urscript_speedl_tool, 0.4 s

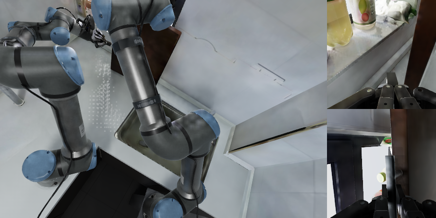R 104 493 698, 28 80 53, -37 60 -71, 13. L -94 829 790, 85 50 16, 18 0 -98, 0. Camera 1210, 26 87 42, 96 -28 0

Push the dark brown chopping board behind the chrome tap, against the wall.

speedl(in_tool([0.023, -0.013, 0.015, 0.00, 0.09, 0.10]), a=5) # right
rq_move(255) # right
speedl(in_tool([-0.088, -0.008, 0.061, 0.00, 0.00, 0.00]), a=5) # left
rq_move(255) # left
